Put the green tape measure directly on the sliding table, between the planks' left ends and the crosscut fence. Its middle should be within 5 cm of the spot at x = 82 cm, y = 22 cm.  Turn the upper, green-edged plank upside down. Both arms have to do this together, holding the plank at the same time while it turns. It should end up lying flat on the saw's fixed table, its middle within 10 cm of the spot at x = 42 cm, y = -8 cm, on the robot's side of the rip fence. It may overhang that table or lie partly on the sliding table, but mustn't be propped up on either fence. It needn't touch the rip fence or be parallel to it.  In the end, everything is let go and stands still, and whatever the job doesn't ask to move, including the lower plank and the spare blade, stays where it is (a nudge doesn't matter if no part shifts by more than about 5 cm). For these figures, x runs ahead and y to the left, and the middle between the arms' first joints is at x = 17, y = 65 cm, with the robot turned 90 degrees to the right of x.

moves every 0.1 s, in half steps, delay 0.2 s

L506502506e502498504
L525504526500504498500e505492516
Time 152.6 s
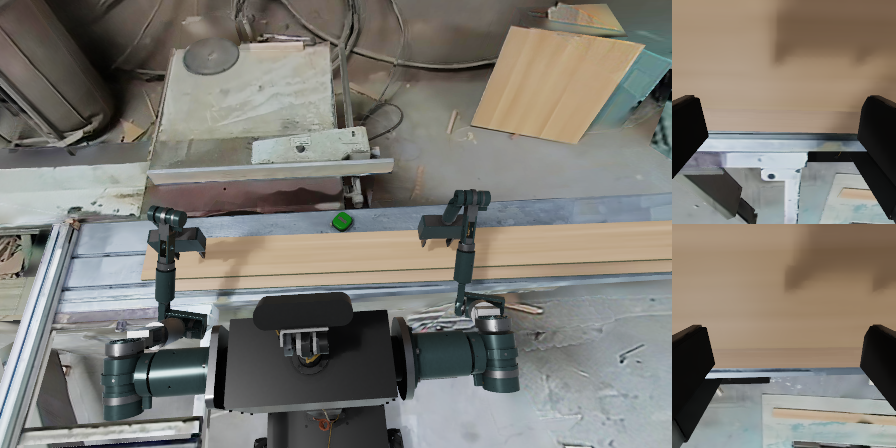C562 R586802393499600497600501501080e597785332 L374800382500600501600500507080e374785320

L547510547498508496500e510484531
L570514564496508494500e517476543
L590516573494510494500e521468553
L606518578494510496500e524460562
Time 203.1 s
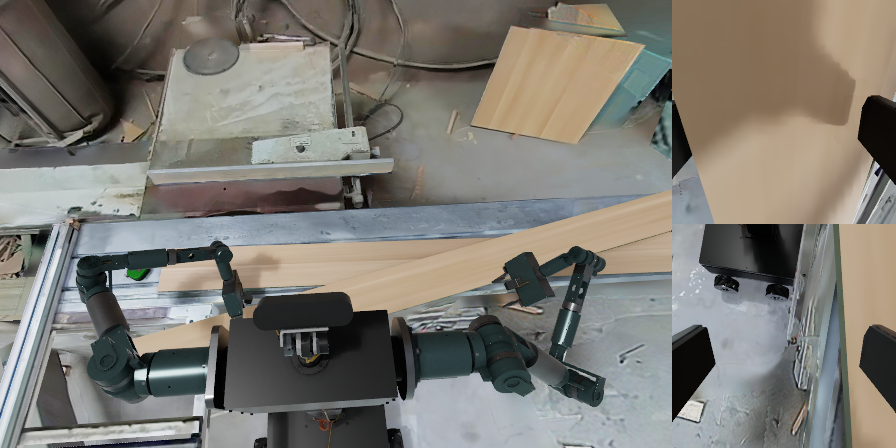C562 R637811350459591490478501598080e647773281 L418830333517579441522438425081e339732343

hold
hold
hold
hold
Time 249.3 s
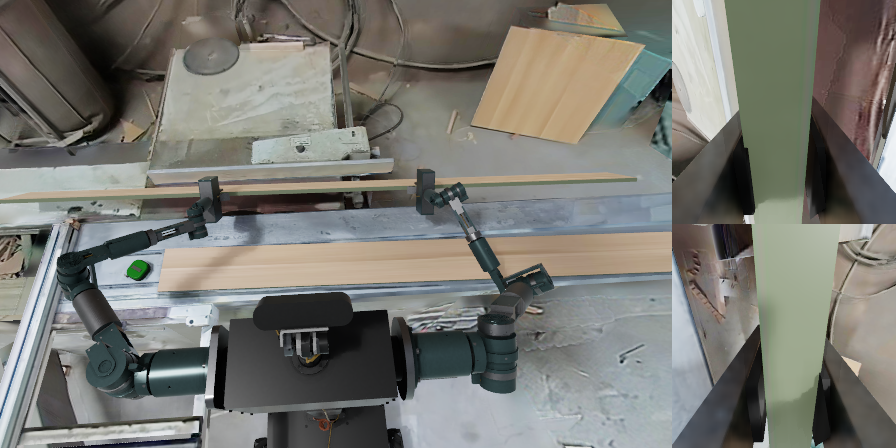C562 R575802455499573569498431573015e626767338 L388802449498572570503570428016e332722340

R466496500 L470498502
R470496500 L474496502
R472494500 L474498502
R468494502 L470498502
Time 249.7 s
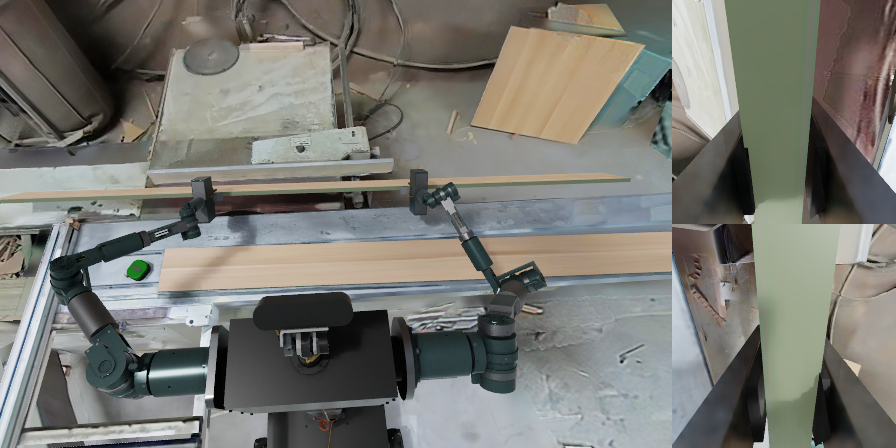C562 R570802455499573569498431573015e622769340 L382802449498572570503570428016e329721337

R468496502 L468496500
R468496500 L470496500
R468496500 L470496502
R468494502 L470498502
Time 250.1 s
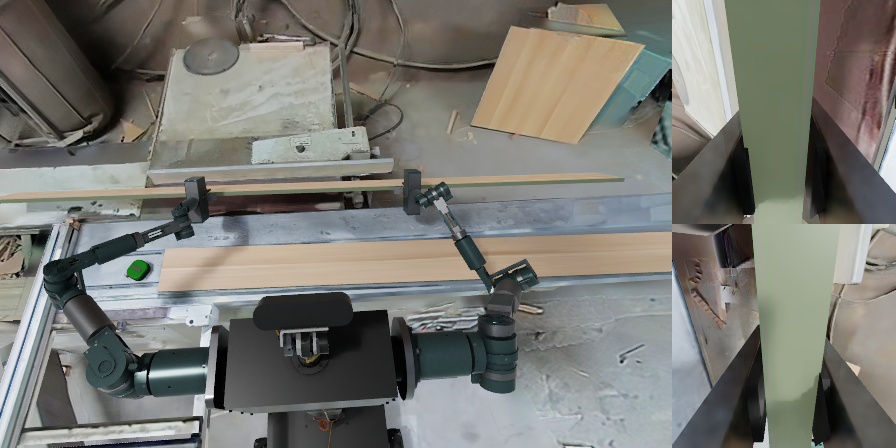C562 R564802455499573569498431573015e618769341 L376802449498572570503570428016e327721335

R468496502 L470498502
R470496500 L474498502
R470496500 L472496502
R468494500 L472496502
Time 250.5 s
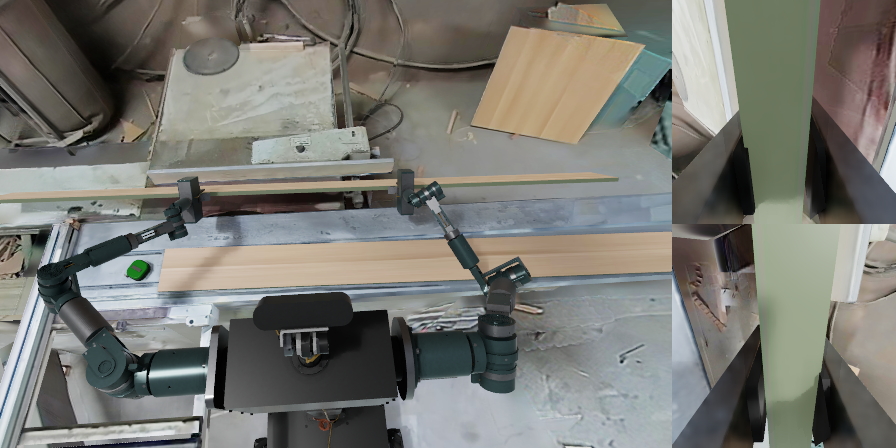C562 R558802455499573569498431573015e614770343 L371802449498572570503570428016e324721332

R468496502 L470496502
R468496502 L470496502
R468496500 L470498502
R468494500 L470498502
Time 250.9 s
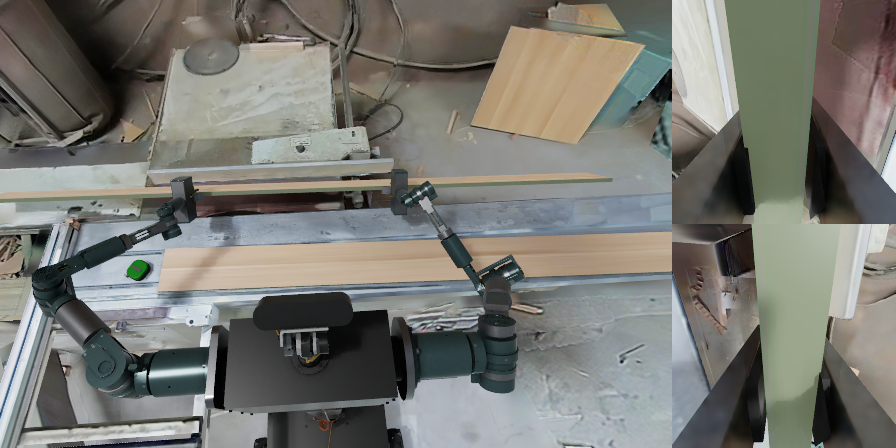C562 R552802455499573569498431573015e610771345 L365802449498572570503570428016e322720330

R468496502 L470496502
R472496502 L472496502
R472496500 L472498502
R470496500 L472498500
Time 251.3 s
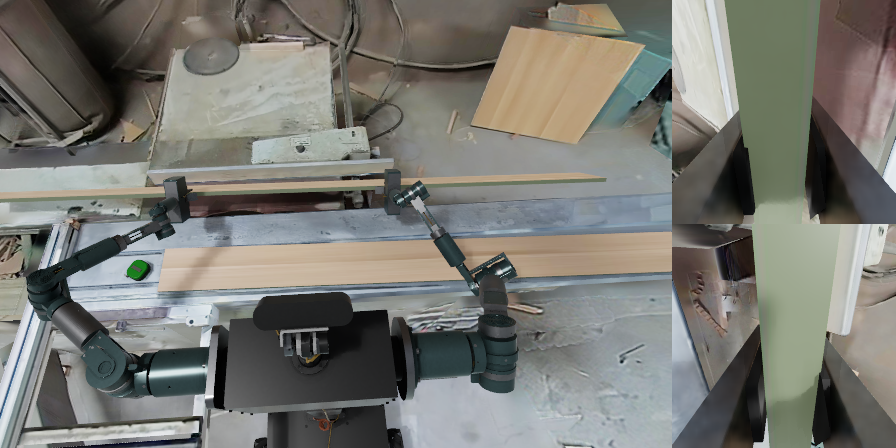C562 R547802455499573569498431573015e605771346 L359802449498572570503570428016e321719328

R468496502 L470498500
R466498502 L470498502
R468498500 L470500502
R468498500 L470500502
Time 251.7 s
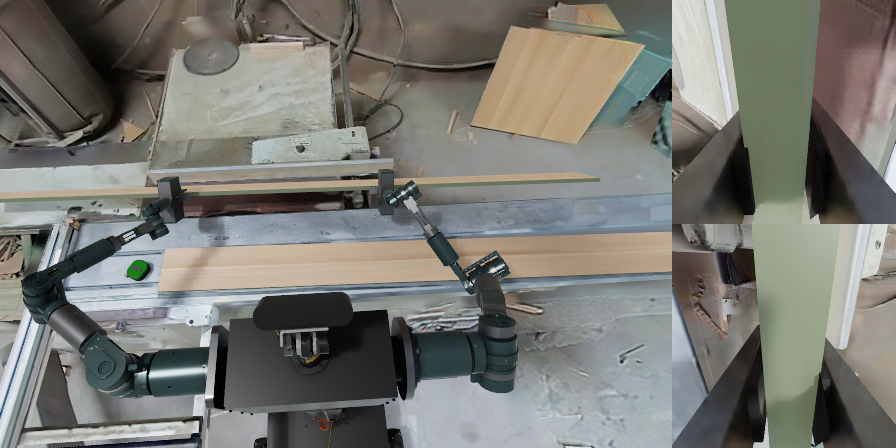C562 R540803455499573569498431573015e600771347 L353803449498572570503570429016e319719326

R468496500 L470498502
R470496500 L472498502
R472498502 L472500502
R470500502 L472500502
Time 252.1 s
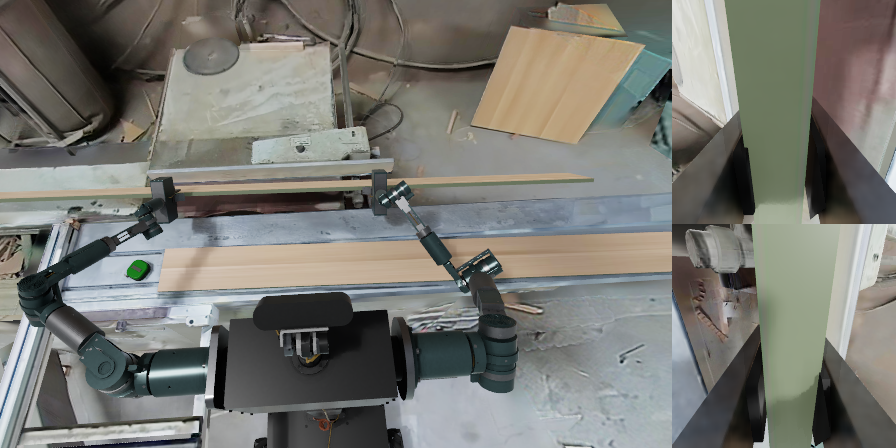C562 R535803455499573569498431573015e596771348 L348803449498572570503570429016e318718324

R468502500 L470502500
R468500500 L470502502
R468500500 L470502502
R468500500 L470502502
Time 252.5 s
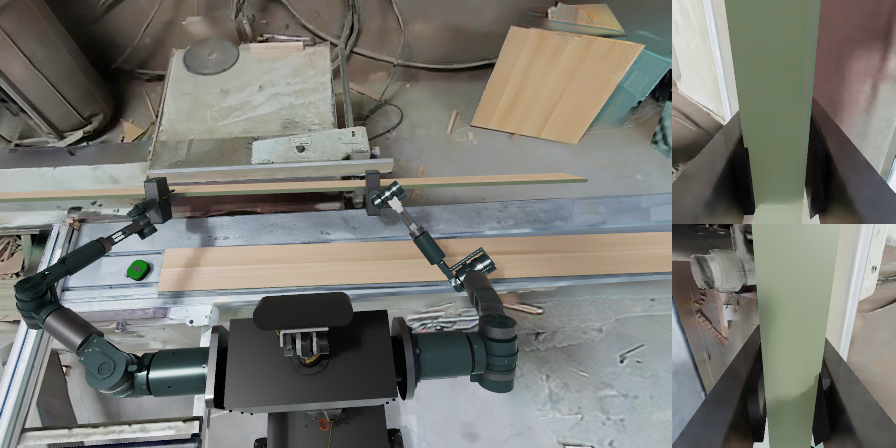C562 R530804455499573569498431573015e591771349 L342804449498572570503570428016e317718323

R468502500 L470502500
R476500501 L478500501
R476500501 L478500501
R472500500 L474502502
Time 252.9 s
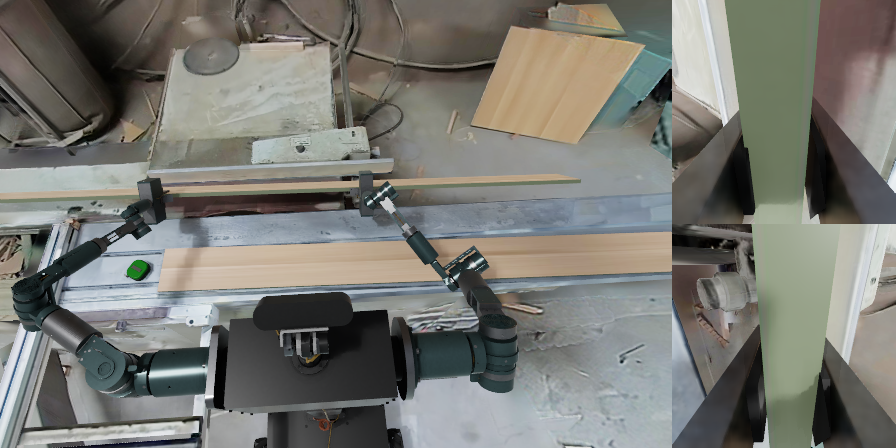C562 R524805455499573569498431573015e587771350 L337805449498572570503570428016e316718322

R470500500 L472502502
R472500500 L474500500
R474498500 L476500501
R478498501 L480500503
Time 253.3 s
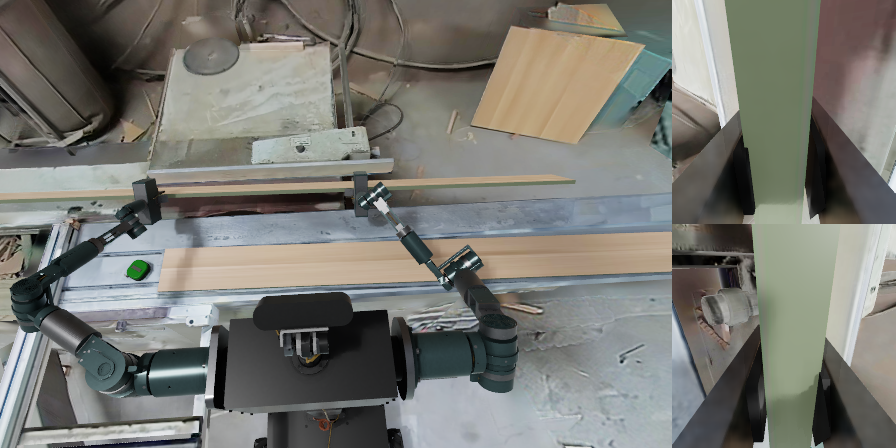C562 R519806455499573569498431573015e583771350 L332806449498572570503570428016e316717322

R480500501 L482500503
R480500501 L482500501
R482498501 L484500501
R486498501 L486498501
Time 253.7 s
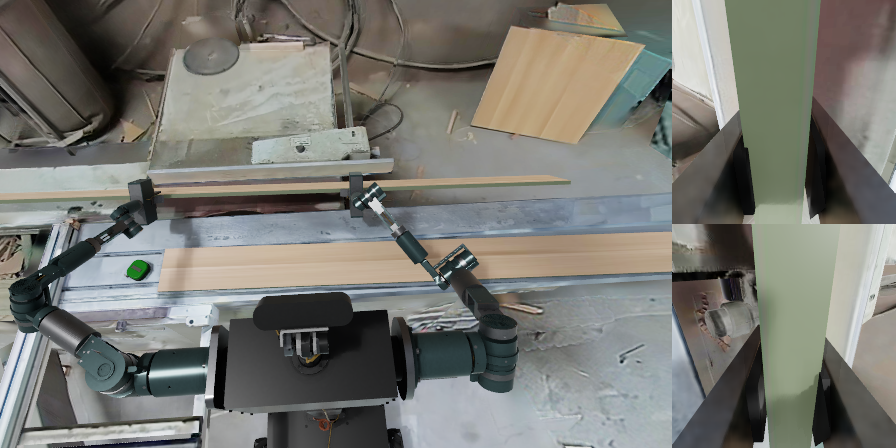C562 R516806455499573569498431573015e580770350 L328806449498572570503570428016e316717322

R486500501 L488500501
R488500501 L490502501
R490500499 L490502501
R490500499 L492502502
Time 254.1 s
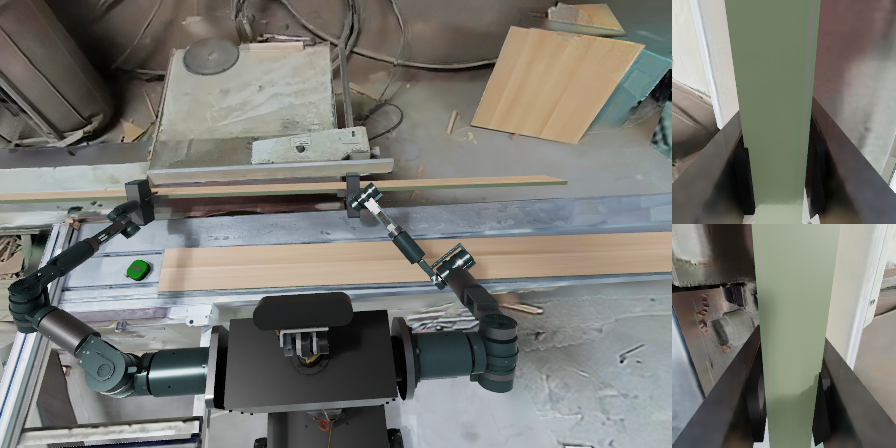C562 R513807455499573569498431573015e578770350 L326807449498572570503570428016e316716322

R490500501 L492502502
R490500501 L492502502
R492500500 L494502502
R492500500 L494500502
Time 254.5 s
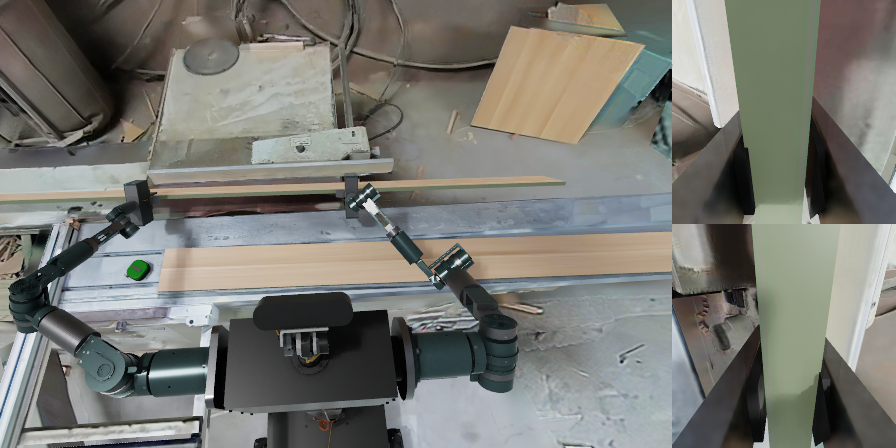C562 R512808455499573569498431573015e577770350 L324808449498572570503570428016e316716322

R492498502 L494500502
R492498502 L494500502
R496500502 L496500502
R496502500 L498502502
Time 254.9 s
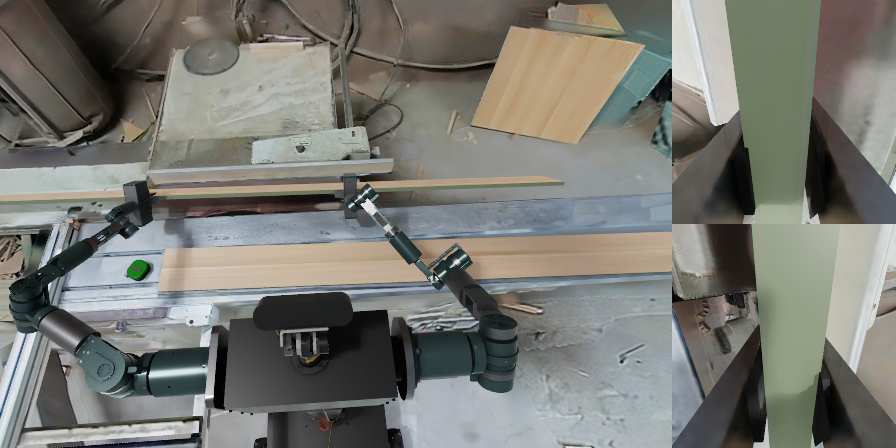C562 R511808455499573569498431573015e576770350 L324808449498572570503570428016e316717322

R496502500 L498502502
R498502500 L498504500
R498504500
R496504500 L498502500
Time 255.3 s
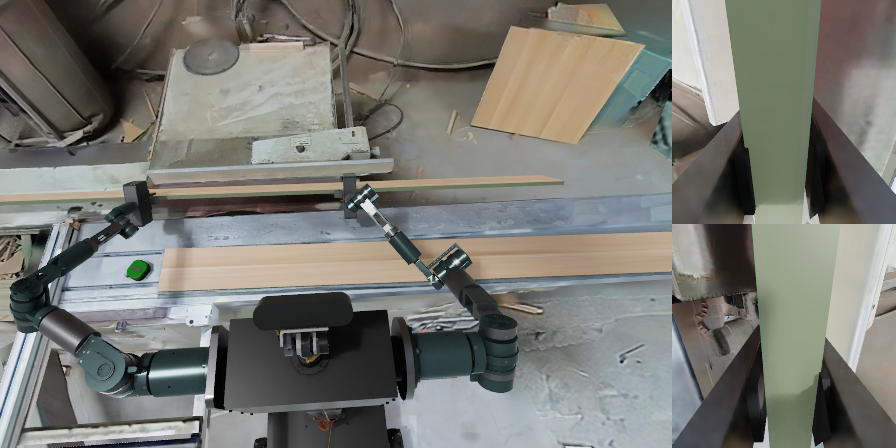C562 R511808455499572569498431572015e576770350 L323809449498571570503570429015e316717322

R496504500 L500504500
R498504498 L498504500
R498504498 L498504500
R498504498
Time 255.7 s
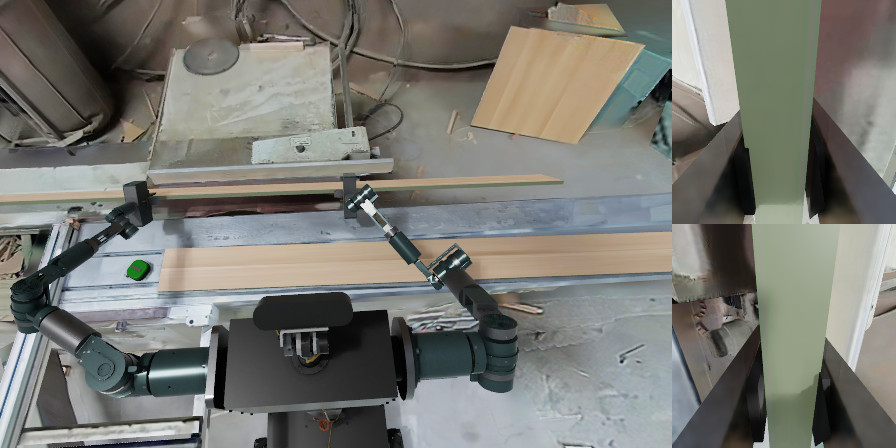C562 R511808456499572570497430572015e576770350 L323809449498571570503570429015e316717322

R496502498
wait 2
R498502498500500500507 L500502500498502500507
R498502498 L500502498
R500504496 L498502498
R500504494 L500504496
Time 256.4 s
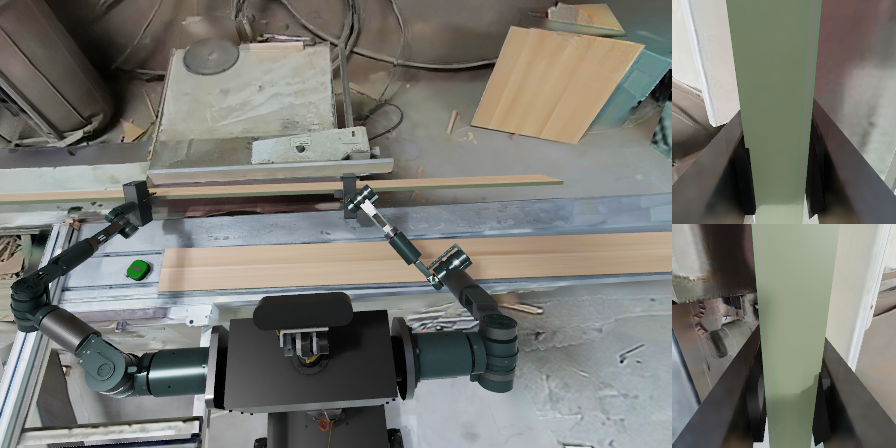C562 R511809456499572570498430572016e576770350 L323809449498571570502570429016e316717322

R500506494 L500504494
R500506496 L500506494
R500506494 L500508494
R500506492 L500508492
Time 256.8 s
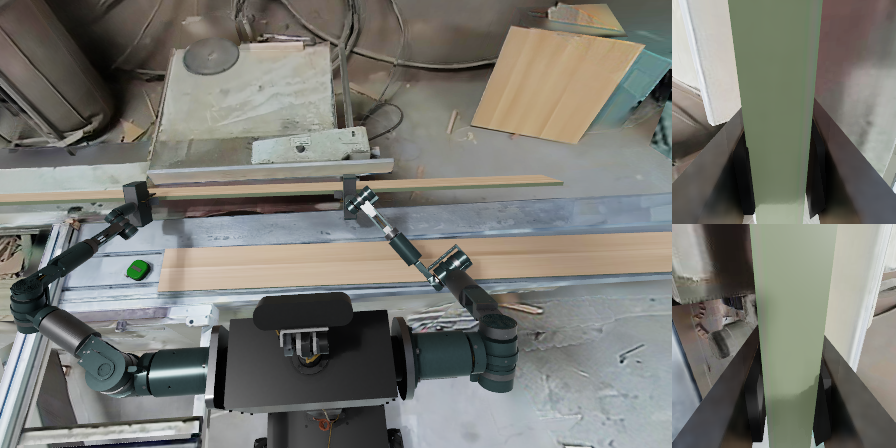C562 R511809455499571570498430571016e576771349 L323809449498571571503571429016e316717322

R500508492 L500510492
R500508494 L500510492
R500510492 L501510490
R501512490 L501512490
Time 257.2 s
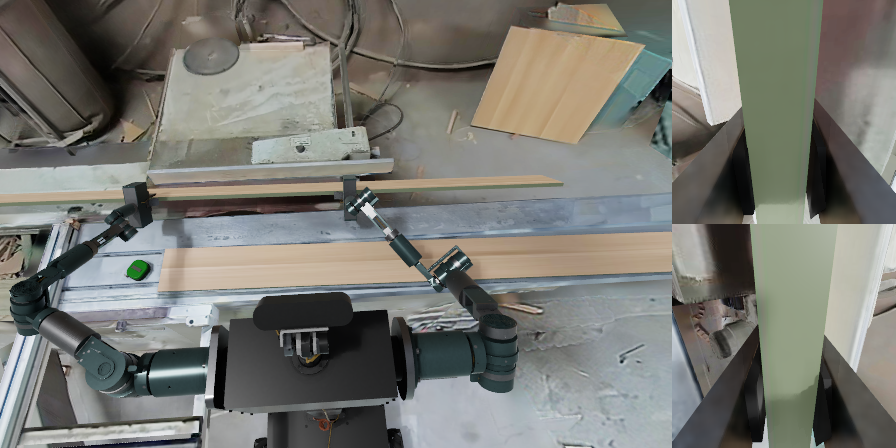C562 R511809454499570571498429570016e577772349 L323810448498570571503571430016e315718321

R499514490 L501516488
R499516488 L501516488500500500507
R501518486500500500507 L501520486
R501520486 L501524484
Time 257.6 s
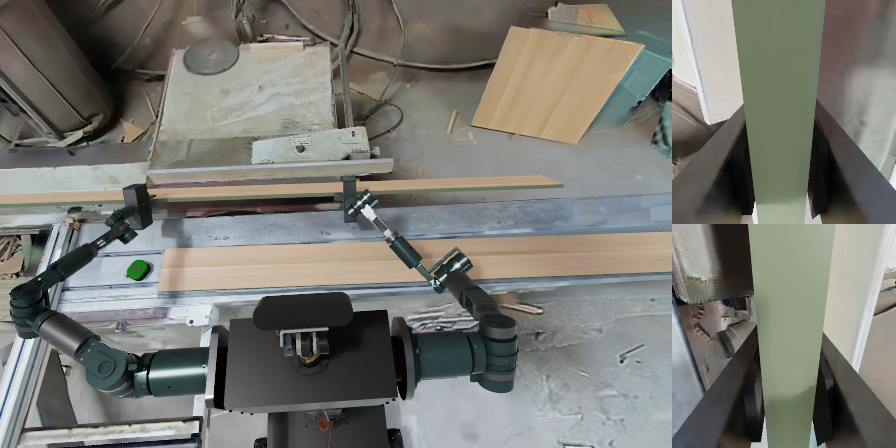C562 R511810453499570571498429570017e577773348 L323811447498570572503572430017e315720319

R501520488498500500507 L501522486498500500507
R501522488 L501522486
R501522488500500500507 L503524486496500500507
R501520488 L503524488
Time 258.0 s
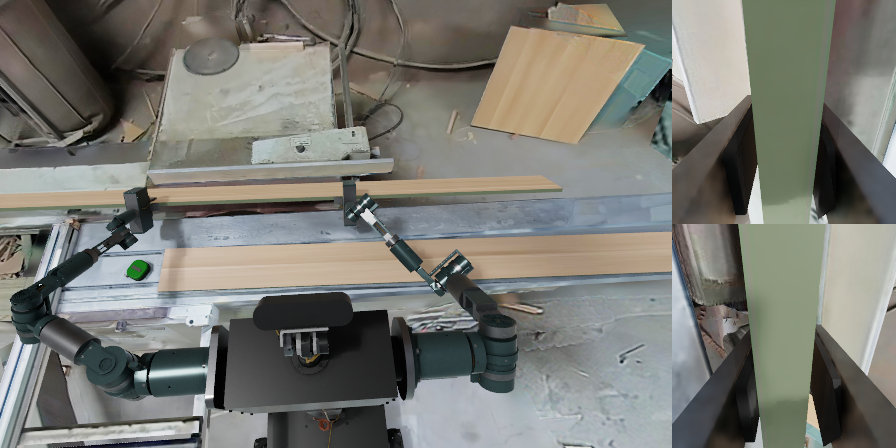C562 R510813451498570572498428570021e578774346 L323814445498569572503572431021e314723317

R501518490498500500507 L501518490498502500507
R500516492 L501518490
R500516492498500500507 L501520490498500500507
R500516492 L500518492
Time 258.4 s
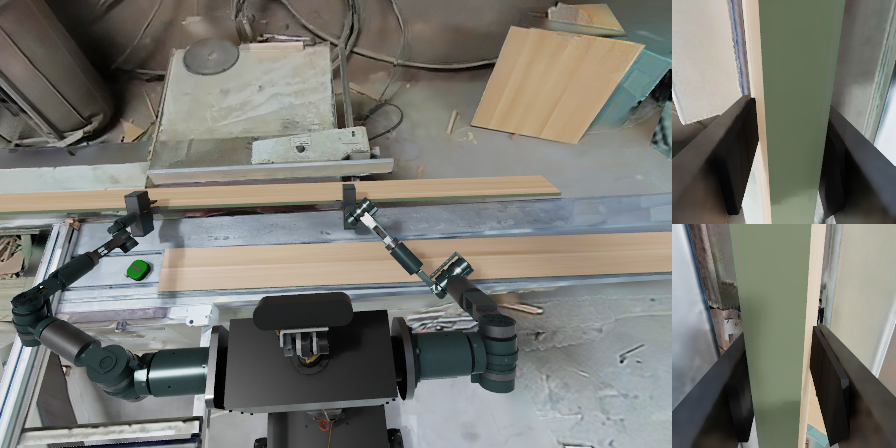C562 R510816449498570572498428570025e578776345 L323816443498570572503572430025e314725316

R500512494500500500507 L502516492498500500507
R500510496 L502514494
R500512496 L502516494
R500512496500502500507 L500514494498500500507
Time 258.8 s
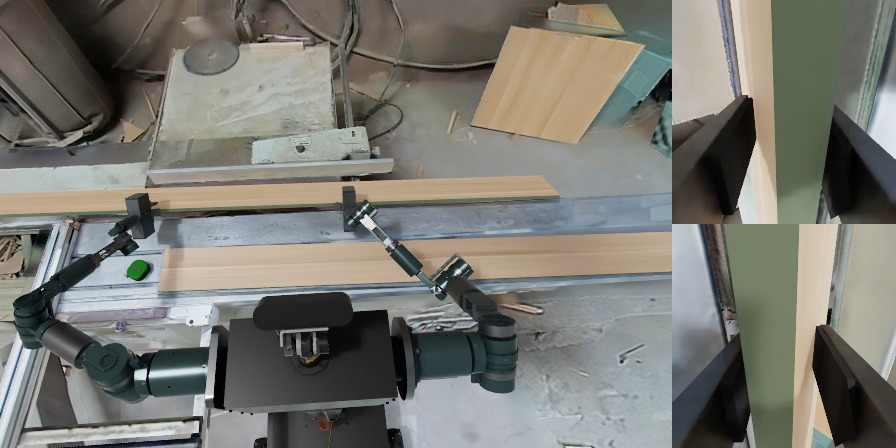C562 R510819448497570571498429570028e579776344 L323819442497570572503572430028e314726315

R500510496 L500512494
R500508496 L502512494
R500508496498500500507 L502510496498502498507
R500508496 L502512496
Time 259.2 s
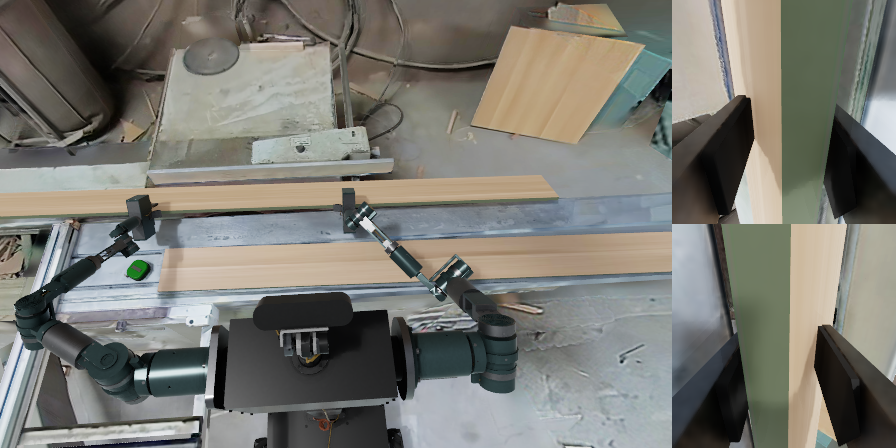C562 R510820448498570571498429570030e579777343 L322821442498570571503571430030e314727315

R502508496 L500510496
R502506498 L502508496
R500508498 L502510496
R500508496 L502510496
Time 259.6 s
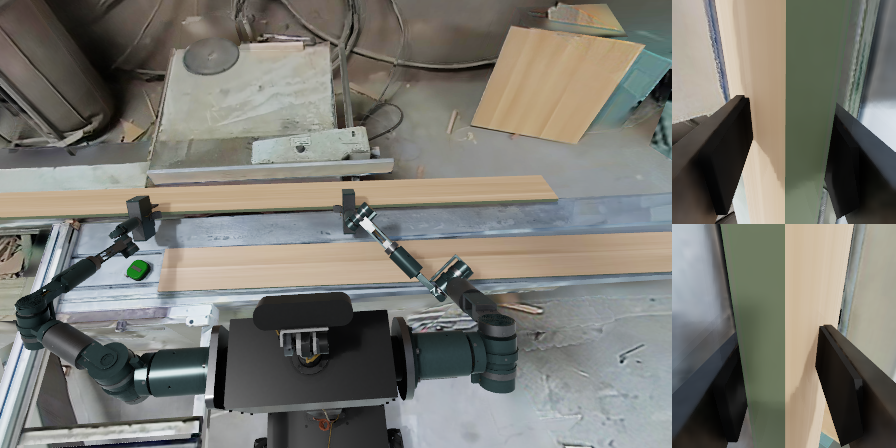C562 R510821447497570571498429570031e579777343 L322821441498570571503571430031e314728315

R500508496500500500507 L502510496500500500507
R500506498 L502508496
R500506496 L502510494
R500506498 L502508496
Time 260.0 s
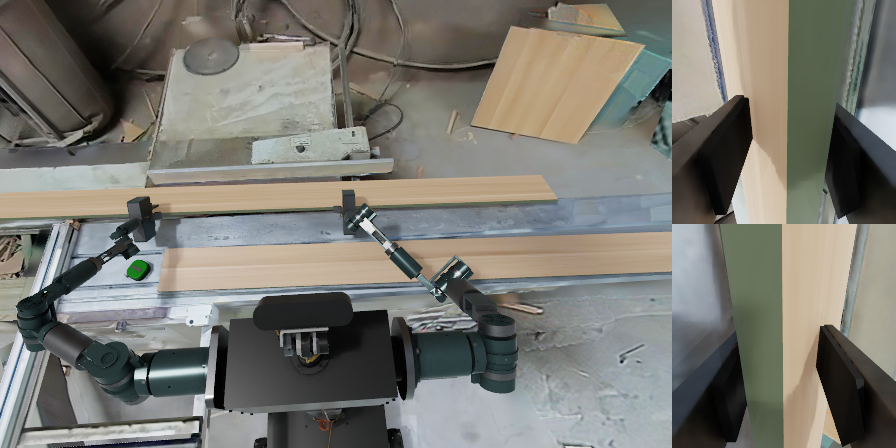C562 R510823447497570571498429570032e579777342 L322823441498570571503571430032e314729315

R500506498 L502508498
R500506498 L502510496
R500506498 L502510496
R500506498 L502508498
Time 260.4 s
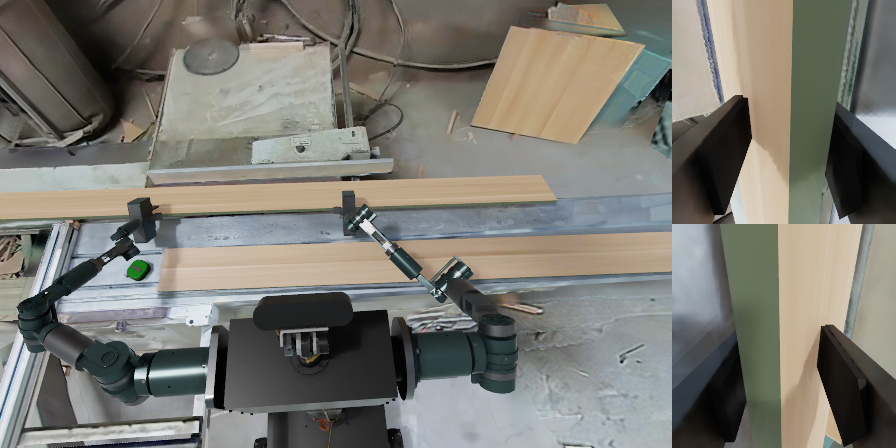C562 R510823447497570571498429570032e579778342 L322823441498570572503572430033e314730314

R502504498500500498507 L502506498
L502504498
L502504498
L502504498498500500507
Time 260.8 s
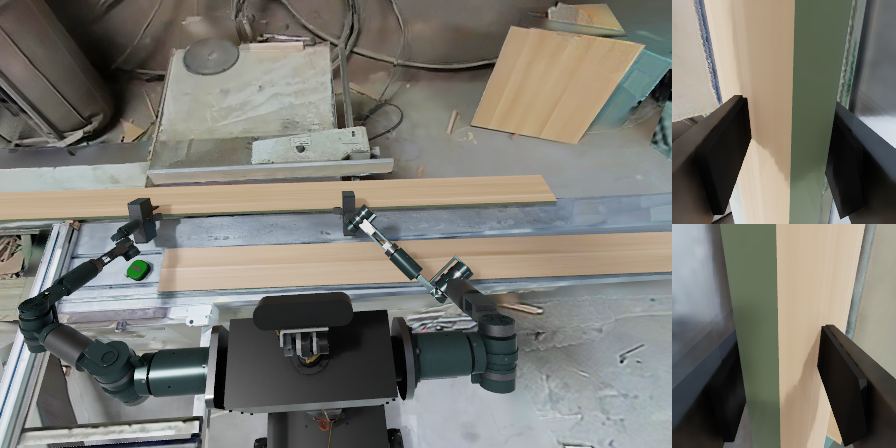C562 R510824447498570571498429570033e579778342 L322824441498570572503572430033e314730314

hold
hold
hold
R500498500500500500514 L500498500500500500514
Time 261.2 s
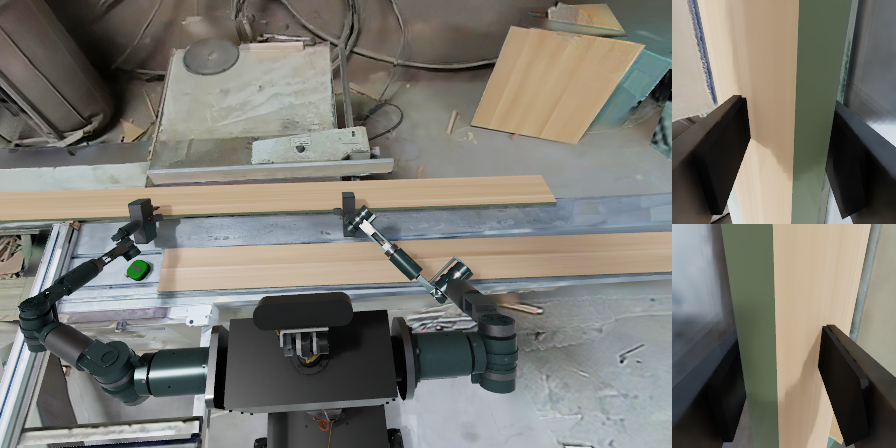C562 R510825446498571571498429571034e579778342 L322825440498570571503571430034e314730315

R500498500500500500512 L500498500500500500512
R498498498 L500498500
L500498498
R500496494 L500496494
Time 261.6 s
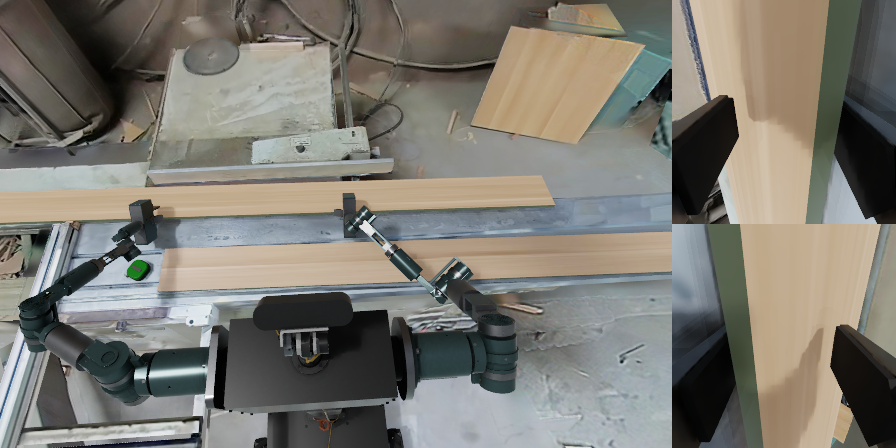C562 R511826446499571570498430571047e579778342 L323826440498571570503570429047e314730314

R500496492 L501496490
R501498490 L501496488
R499496486 L501498486
R499494484 L499496484
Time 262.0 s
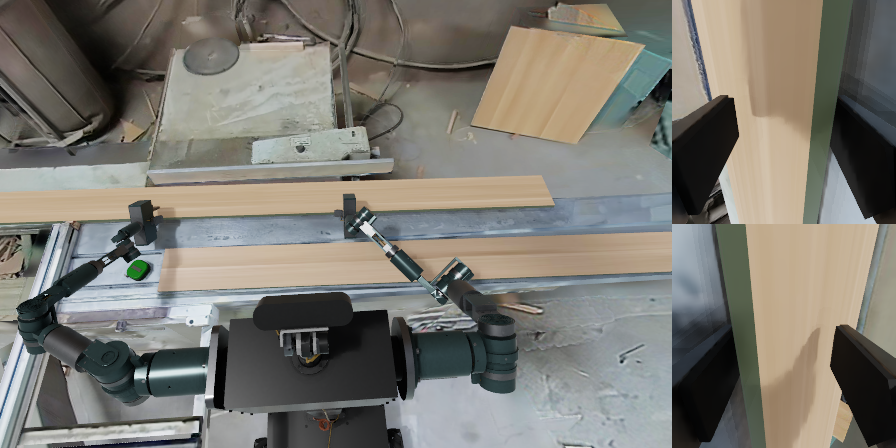C562 R511825444499571570498430571047e580779341 L323825438498571570503570429047e313730313

R501494482 L499494482
R499490480 L499490480
R501488478 L499488476
R501482482 L499482480
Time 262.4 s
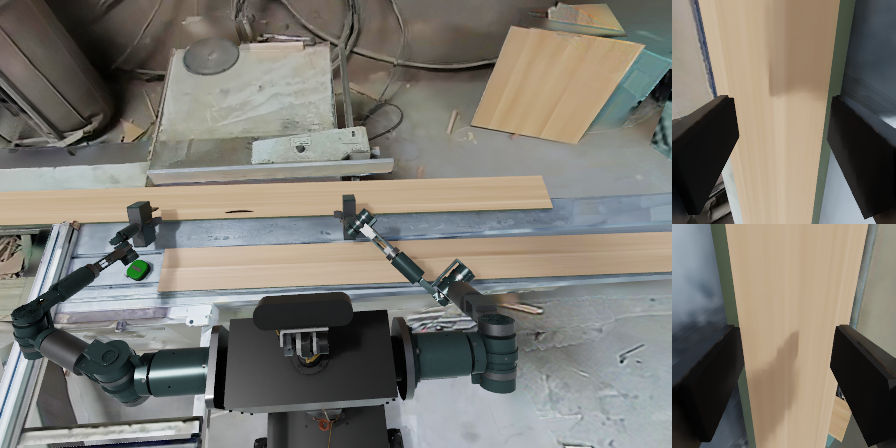C562 R510822441498571571498429571047e581779340 L323822435498570571502571430047e312729309

R501478486 L499478484
R499476486 L499476486
R501476486 L499476486
R501482490 L499480490
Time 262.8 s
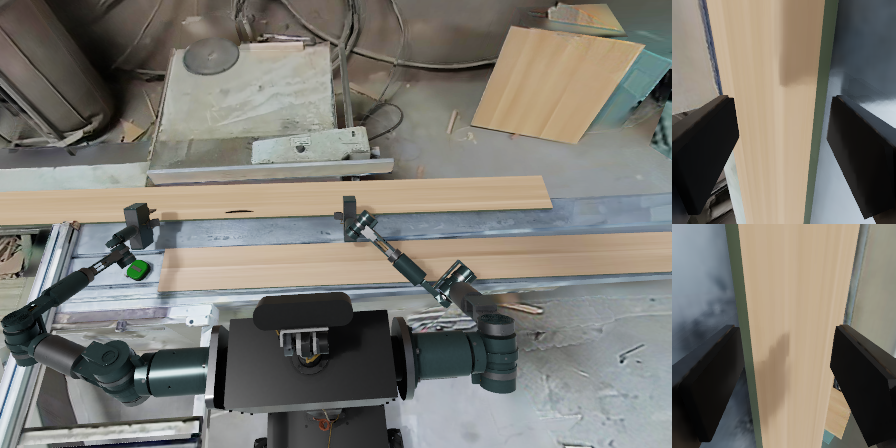C562 R510818438498570571498429570047e582780339 L323818432498570571503571430047e309727305

R500480492 L498480492
R500476492 L500476492
R498472492 L500472492
R498474492 L498472492
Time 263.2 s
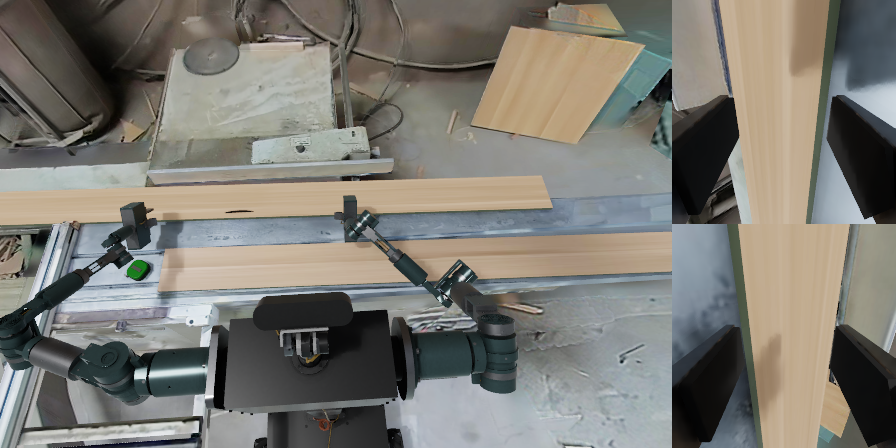C562 R511813436498571571498429571047e583780340 L323813430498570571503571430047e308725302

R500474492 L499474490
R500474492 L499474490
R500476492 L498476492
R500486496 L500486496
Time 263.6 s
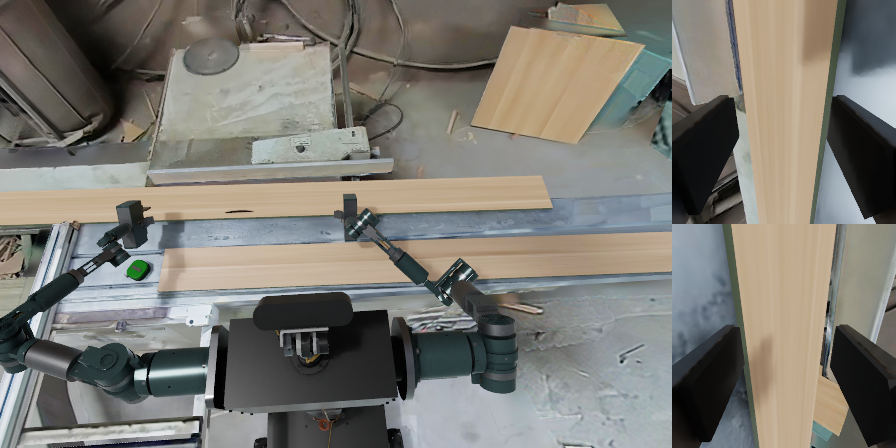C562 R511808434498571571498429571047e583779341 L323807428498570571503571430047e307722300

hold
hold
hold
hold
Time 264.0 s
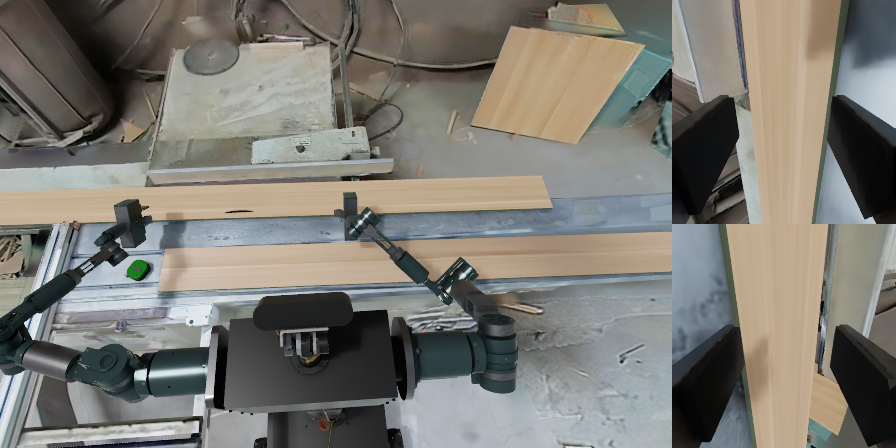C562 R510806434498570571498429570047e583778341 L323806428498570571503571430047e306721298

hold
hold
hold
hold
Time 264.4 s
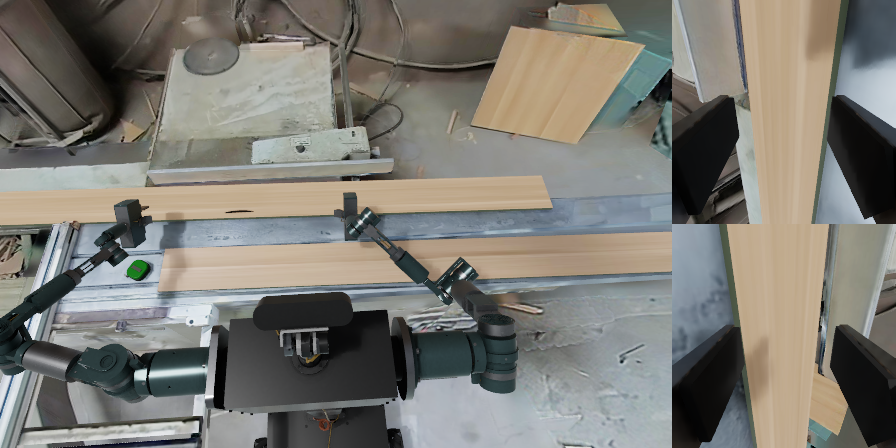C562 R510806433498571571498429571047e583778341 L323806428498570571503571430047e306721298

hold
hold
hold
hold
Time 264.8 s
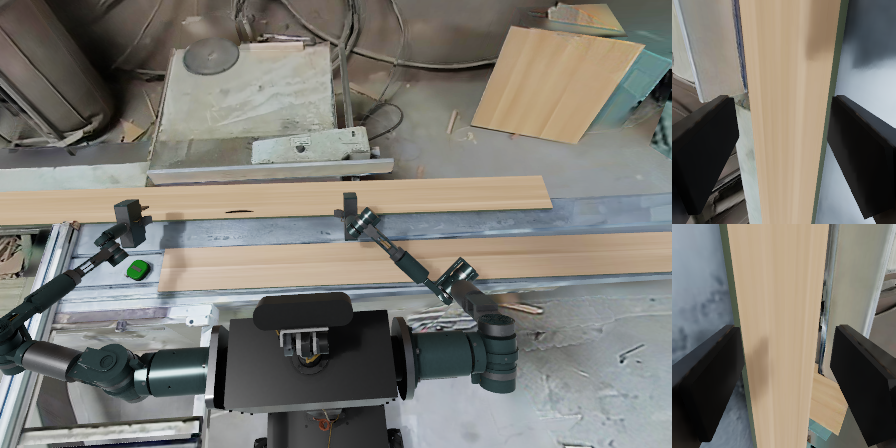C562 R510806433498571571498429571047e583778341 L323806428498570571503571430047e306721298

hold
hold
hold
hold
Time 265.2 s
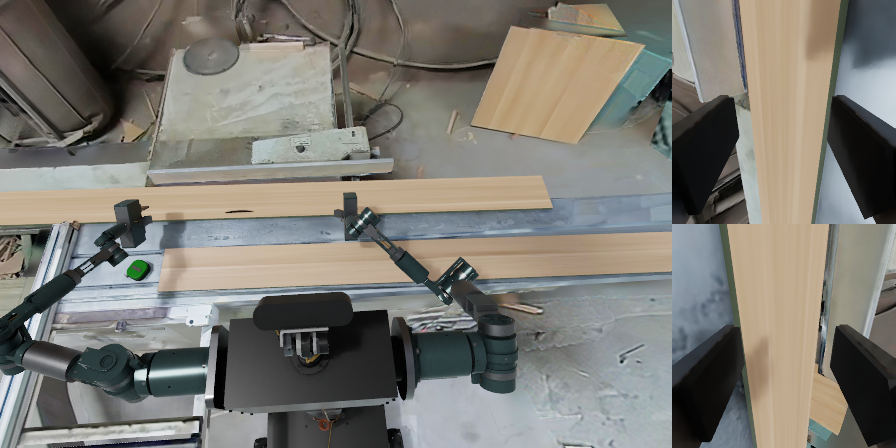C562 R510806433498571571498429571047e583778341 L323806428498570571503571430047e306721298

done
